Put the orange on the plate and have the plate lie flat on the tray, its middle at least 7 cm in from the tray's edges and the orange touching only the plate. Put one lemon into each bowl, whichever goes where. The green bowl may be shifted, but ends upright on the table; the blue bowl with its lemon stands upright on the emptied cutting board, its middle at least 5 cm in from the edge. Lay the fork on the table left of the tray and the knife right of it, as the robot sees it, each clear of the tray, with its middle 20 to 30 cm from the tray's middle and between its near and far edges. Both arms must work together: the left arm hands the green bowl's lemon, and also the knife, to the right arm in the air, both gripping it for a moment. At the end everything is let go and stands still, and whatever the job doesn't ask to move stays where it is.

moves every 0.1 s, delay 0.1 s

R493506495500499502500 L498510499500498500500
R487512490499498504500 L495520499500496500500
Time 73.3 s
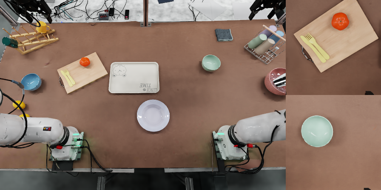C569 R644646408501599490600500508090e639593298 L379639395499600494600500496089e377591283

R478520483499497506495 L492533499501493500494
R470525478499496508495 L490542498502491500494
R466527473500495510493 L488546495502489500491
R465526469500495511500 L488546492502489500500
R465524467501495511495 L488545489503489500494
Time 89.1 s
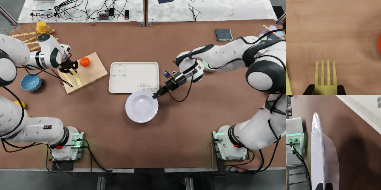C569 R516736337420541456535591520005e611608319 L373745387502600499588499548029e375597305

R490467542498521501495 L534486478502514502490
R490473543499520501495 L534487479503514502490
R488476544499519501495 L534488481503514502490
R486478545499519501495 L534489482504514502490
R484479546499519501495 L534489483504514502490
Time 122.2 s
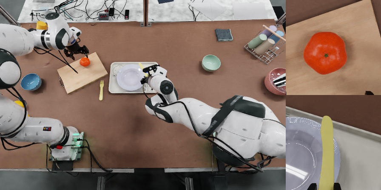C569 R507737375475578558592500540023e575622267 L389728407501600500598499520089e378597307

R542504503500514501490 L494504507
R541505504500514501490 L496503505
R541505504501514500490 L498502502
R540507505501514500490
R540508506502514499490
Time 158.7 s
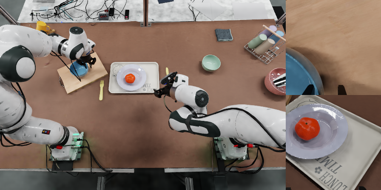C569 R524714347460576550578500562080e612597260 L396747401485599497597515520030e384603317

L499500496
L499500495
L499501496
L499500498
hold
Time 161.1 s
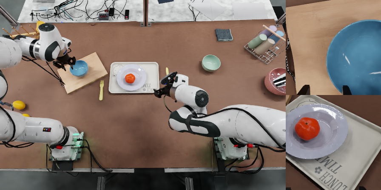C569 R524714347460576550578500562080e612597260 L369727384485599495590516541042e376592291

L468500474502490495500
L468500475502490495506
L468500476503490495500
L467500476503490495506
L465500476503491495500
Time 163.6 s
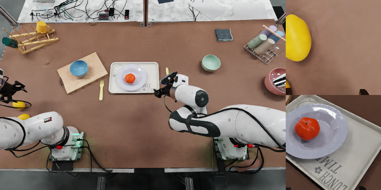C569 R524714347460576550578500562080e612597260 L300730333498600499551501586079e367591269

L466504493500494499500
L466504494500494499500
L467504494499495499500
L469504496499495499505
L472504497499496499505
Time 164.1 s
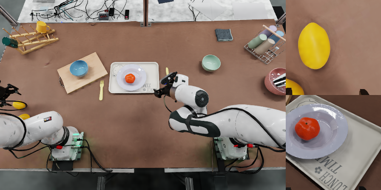C569 R524714347460576550578500562080e612597260 L292730329499600500546500589079e365591270

L475503498499496500505
L476503498500497500500
L477503499500497500500
L477502499500497499500
L478502499
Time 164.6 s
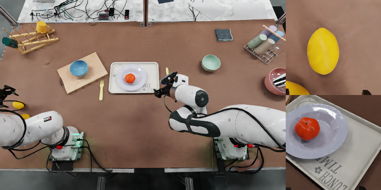C569 R524714347460576550578500562080e612597260 L289731326500600500543500590084e364591272

L480502501
L482502502
L484502503
L485502503
L485502503
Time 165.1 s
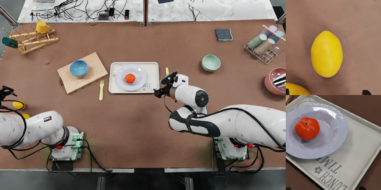C569 R524714347460576550578500562080e612597260 L287731326500600500542500591084e363591273

L486502503
L487503502
L491503501
L496503500
hold
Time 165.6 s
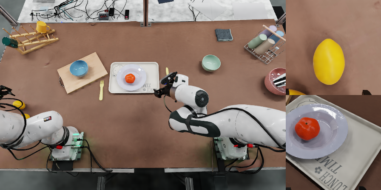C569 R524714347460576550578500562080e612597260 L283731326500600500541500591084e362591277

L503499501
L504498501
L504497501
L503497500
L503497500
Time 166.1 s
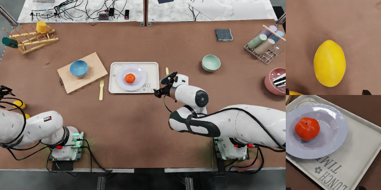C569 R524714347460576550578500562080e612597260 L283732326500600499541501591084e361592279

L503497500
L502497500
L502497501
L502497501
L502497501
L502498500
L502500500
L502501499
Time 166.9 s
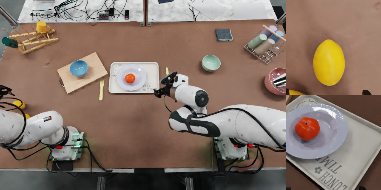C569 R524714347460576550578500562080e612597260 L283731327500600500541500591084e361592278

L502502499
L502502499
L496507501
L490512504
L482522507
L474531508
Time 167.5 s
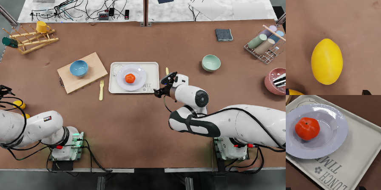C569 R524714347460576550578500562080e612597260 L283731327502600502540498591084e361592279

L470541507497501503500
L469546506495501503500
L473539505495501503500
L477537503495501503494
L480532502496501503494
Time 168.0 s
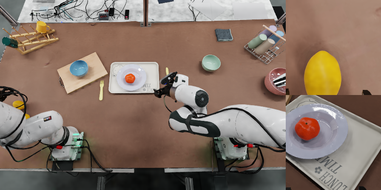C569 R524714347460576550578500562080e612597260 L280742330503600503540496592084e356595290

L483529501497501503494
L484526500497501503500
L485521500497501503500
L485519500498502502500
L486518500498502502500
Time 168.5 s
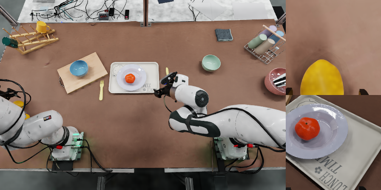C569 R524714347460576550578500562080e612597260 L279749330502600502539498592078e352598298

L486518500498502502500
L486519499497501503500
L486520500497501503500
L487519500498501503500
L487516500498501503500
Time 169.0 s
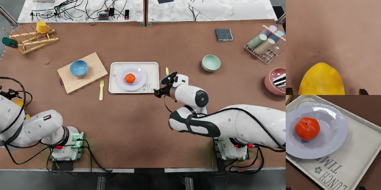C569 R524714347460576550578500562080e612597260 L278752330502600502540497592078e350599300

L487513500498501502500
L487511500498501502500
L487510500498502502500
L487510500498502502500
L489510500497501502500
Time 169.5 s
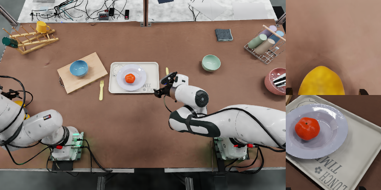C569 R524714347460576550578500562080e612597260 L277753330502600502540498592078e349600302

L492508500498501502460
L496505500499500501460
L499502501499500500460
L501498500500500500460
L502497500500500500460
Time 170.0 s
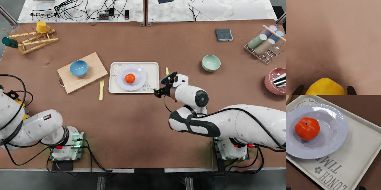C569 R524714347460576550578500562080e612597260 L274756330500600500541500591052e347603305

L503497500500500500460
L503497500500500500460
L503497500
L503497500
L503497500
L502497499
L502497498
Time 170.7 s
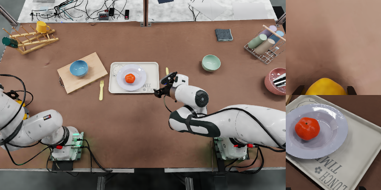C569 R524714347460576550578500562080e612597260 L275756330500600500541500591052e347603306

L502498498
L502498498
L502498499
L503498499
L503498499
L503498499
L502498499
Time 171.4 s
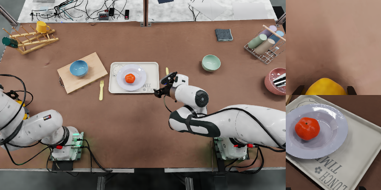C569 R524714347460576550578500562080e612597260 L275756330500600500541501591052e348602305

L502499500
hold
hold
R490500502500498500500 L500490500
R480499504501497500500 L500480500
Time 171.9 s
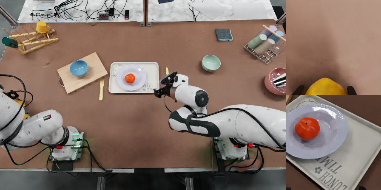C569 R524714347460576550578500562080e611597260 L275755330500600500541500591052e348601304

R466498508501495501500 L509470502
R457498512501494501500 L517463505
R453497516501494502500 L530464509
R452497516501494503500 L538468511502501499490
R451497514500494504500 L544475512
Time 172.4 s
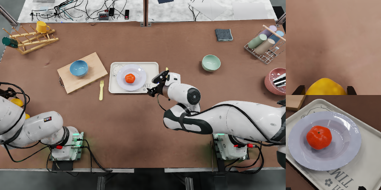C569 R512714349456575549573498568080e605599264 L279745331499600498541502591052e354597296

R451497512500494504500 L545479512
R452497511500494504500 L545483512
R453498510500494503500 L544485512502501500490
R453500510500495503500 L544487513
R453503510501495502500 L544488514
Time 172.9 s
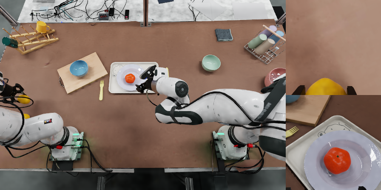C569 R494710354449572546567500574080e598601274 L296739335500600498542502591052e361592282

R453508510501495501500 L543489515502501500490
R453514511501495500500 L543489515
R452518512500496500500 L542489514501502500490
R451520513500496500500 L542489514
R450521513500496500500 L542489514
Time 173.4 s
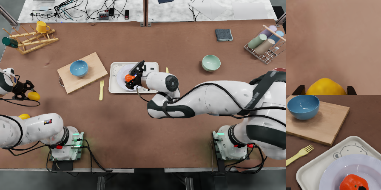C569 R477706358442569544560500580080e593605281 L314737340501600499543501590052e366591273

R450521512499495499500 L542489514
R449521512499495499500 L541489514
R449520512499495500500 L541489514
R453520511499495500500 L541489514501501501490
R457522510499495500500 L542489515
